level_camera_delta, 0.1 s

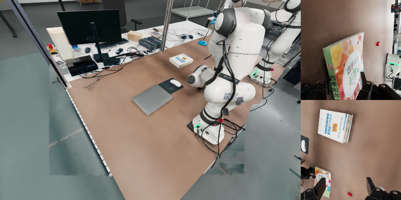R 755 435 1430, -29 86 -42, 53 51 68, 78. L 615 733 865, 73 50 46, 43 -86 26, 52. Camera 767, 7 76 65, 100 -9 0

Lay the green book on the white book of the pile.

R488518471486494507499 L506497496501501495489
